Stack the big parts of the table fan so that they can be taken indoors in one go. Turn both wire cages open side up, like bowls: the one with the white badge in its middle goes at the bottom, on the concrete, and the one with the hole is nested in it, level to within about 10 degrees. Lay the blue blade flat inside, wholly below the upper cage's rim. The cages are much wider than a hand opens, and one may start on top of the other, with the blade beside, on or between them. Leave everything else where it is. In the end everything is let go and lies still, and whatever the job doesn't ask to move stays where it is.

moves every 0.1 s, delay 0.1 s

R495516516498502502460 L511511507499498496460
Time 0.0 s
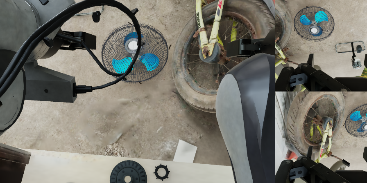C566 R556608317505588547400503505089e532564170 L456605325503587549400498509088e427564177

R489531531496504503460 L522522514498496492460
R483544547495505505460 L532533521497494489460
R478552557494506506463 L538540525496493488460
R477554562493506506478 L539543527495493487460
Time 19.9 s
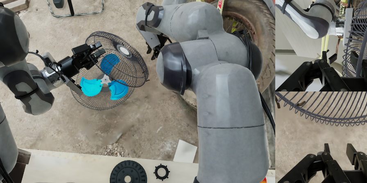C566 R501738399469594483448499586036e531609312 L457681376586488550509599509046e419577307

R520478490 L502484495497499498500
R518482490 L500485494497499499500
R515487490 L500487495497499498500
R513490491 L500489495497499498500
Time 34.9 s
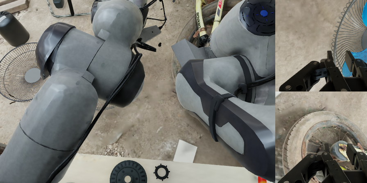C566 R540654335498596529459473587036e547540211 L474729394481597482431474433028e471600307

L499533496502500497500
L499530498501500497500
L501522501501500497486
L503515503502500497486
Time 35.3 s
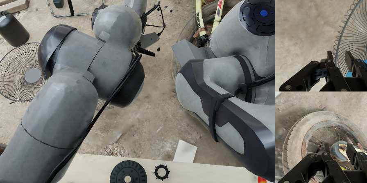C566 R540654335498596529459473587036e547540211 L472736392481597483431474433021e471602308

L504509505502500497486
L504507505501500497500
L504507504501500497500
L504507504501500497500
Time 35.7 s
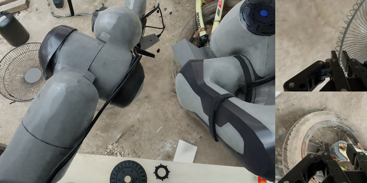C566 R540654335498596529459473587036e547540211 L472737392482597483431475432014e471603308

L504507504501500497500
L502506504
L501504503
L501502503
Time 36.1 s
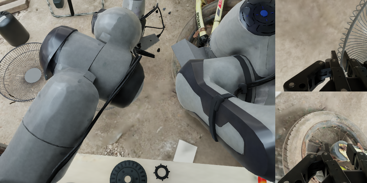C566 R540654335498596529459473587036e547540211 L473738392484597483430477432014e471603308

L502501503
L502501503501500500486
L502501502501500500486
L502501502501500500486
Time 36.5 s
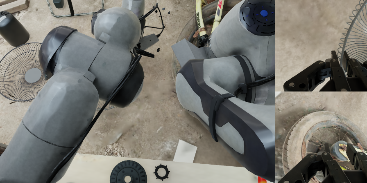C566 R540654335498596529459473587036e547540211 L473738393484597484430477432010e471603308

L502501502500500500491
L502501502500500500491
L502501502500500500491
L502502501
L501502501
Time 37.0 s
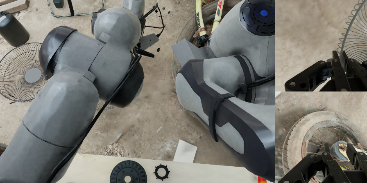C566 R540654335498596529459473587036e547540211 L473738393484597484430477432010e471603308

L501502501
L501502501
L501498501
L501494501
L501480500
L500467500
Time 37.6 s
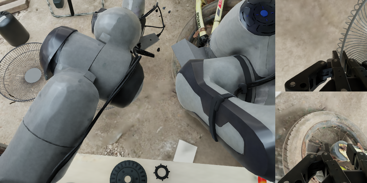C566 R540654335498596529459473587036e547540211 L473738393484597484430477432009e471603308

L500450499
L499434497
L498430492
L495433486
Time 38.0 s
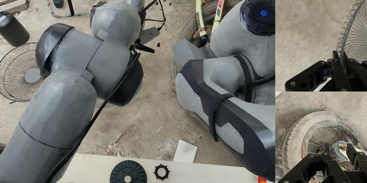C566 R540654335498596529459473587036e547540211 L475727398486598486430480432008e471598307

L492450480497500502491
L489467477497500503491
L488480477496500503491
L487486477496500504491
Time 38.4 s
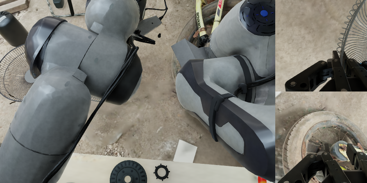C566 R540654335498596529459473587036e547540211 L476718398487598487430481431008e470592305

L488487480497500504491
L489485482497501504491
L489485483497501503491
L490487485497500503491
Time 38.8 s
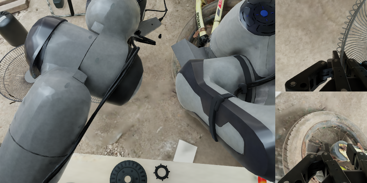C566 R540654335498596529459473587036e547540211 L475716396485598485430479432008e471590304

L490492488
L492498492
L495502496
L498505499
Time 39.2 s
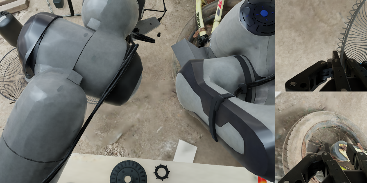C566 R540654335498596529459473587036e547540211 L473714393484597483430477432008e471587303

L501504502
L502503504
L503503504
L502503504
L502503504
L502503505
L502503505
L501502504
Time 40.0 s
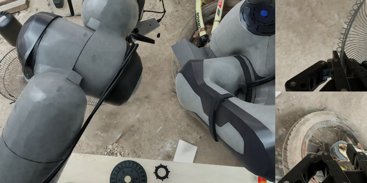C566 R540654335498596529459473587036e547540211 L473714392484597483430477432008e471587303

L501502504
L501501503
L500501503
hold
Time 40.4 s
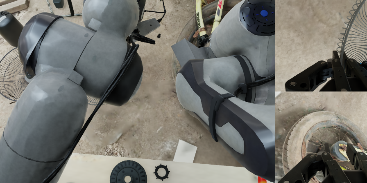C566 R540654335498596529459473587036e547540211 L473715393484597484430477432008e471587303

hold
hold
hold
hold
hold
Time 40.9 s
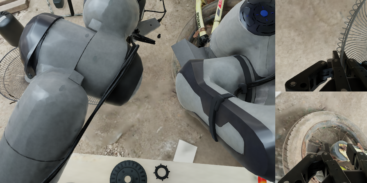C566 R540654335498596529459473587036e547540211 L473715393484597484431477432008e471588303

hold
L501499498
L501499498
L491497500
L480496502
L471494503
L465492504
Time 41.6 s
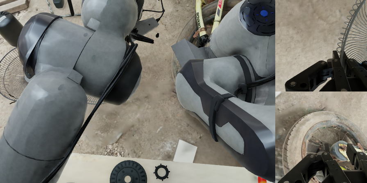C566 R540654335498596529459473587036e547540211 L468715395483597484432477431008e469588304

L452491505
L442490505
L434491505
L430492504
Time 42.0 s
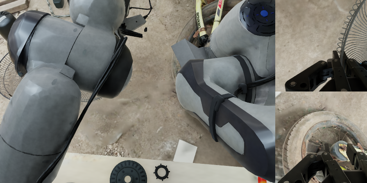C566 R540654335498596529459473587036e547540211 L454714398483597483432476431008e464588307

L431493503
L432494503
L434496503500503499492
L434498503
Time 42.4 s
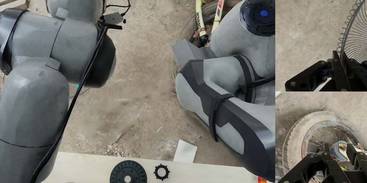C566 R540654335498596529459473587036e547540211 L433713400483597482432476431008e456587310

L434500505
L434503507
L433506510
L433509513500503501491e467518513
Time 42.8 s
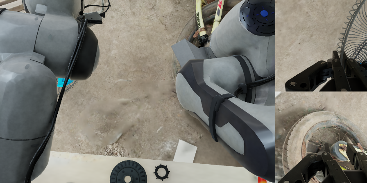C566 R540654335498596529459473587036e547540211 L410713401484597482432476431008e445589313

L433514516500503502492e465525515
L434518517
L443524516
L451527514
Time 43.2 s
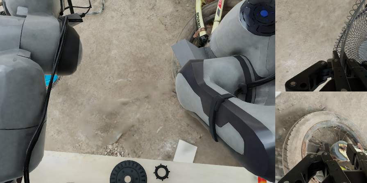C566 R540654335498596529459473587036e547540211 L391716403483597482432475431008e437594316

L467524512
L479519511499503500492
L492511509499503500492
L498504508500503500491
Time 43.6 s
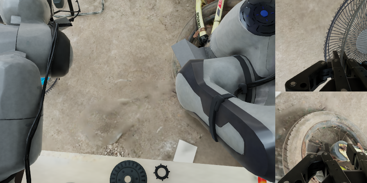C566 R540654335498596529459473587036e547540211 L382723404483597481432474431008e431601318

L501500506500503499492
L501499504
L500499502
hold
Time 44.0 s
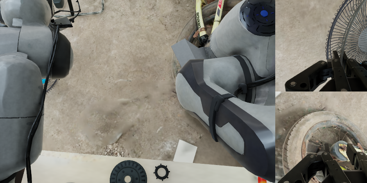C566 R540654335498596529459473587036e547540211 L382723406482597481432474432008e430603318

hold
hold
hold
hold
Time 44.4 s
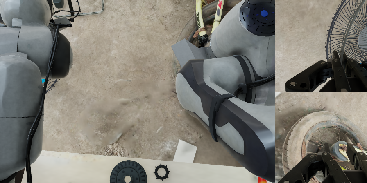C566 R540654335498596529459473587036e547540211 L382723406482597481430475433008e430604318

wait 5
L501505501
L501508501
L501511501
L501513502
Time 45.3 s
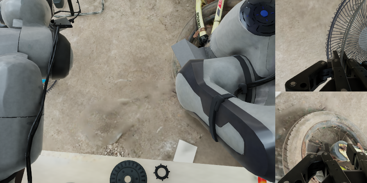C566 R540654335498596529459473587036e547540211 L382724406482597481430474433008e430605318

L501513502
L501510503
L501509503
L501508503
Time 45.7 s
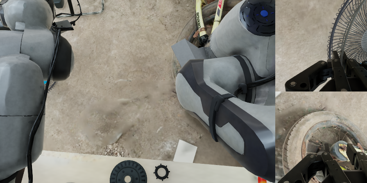C566 R540654335498596529459473587036e547540211 L382728406482597481430474434008e429607319

L501506503501499500517
L501504503501499500518
L501502503502499500517
L500502502501499500509
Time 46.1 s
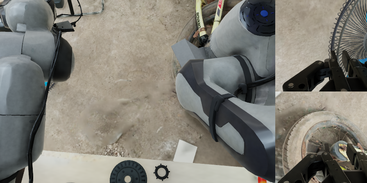C566 R540654335498596529459473587036e547540211 L382728406482597481430474434026e429608319

L500503500
L500504499
L500504499
L501504499
L501503500
L501502500
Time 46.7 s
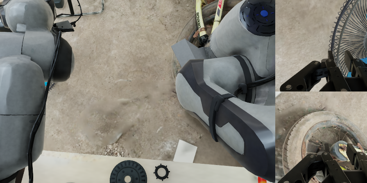C566 R540654335498596529459473587036e547540211 L382729406482597481430474434026e429609319

hold
hold
hold
hold
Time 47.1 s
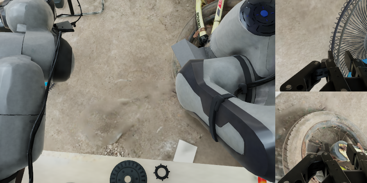C566 R540654335498596529459473587036e547540211 L382729406482597481430474433026e429609319

hold
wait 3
L503486502
L506471505
L506450496500500500524
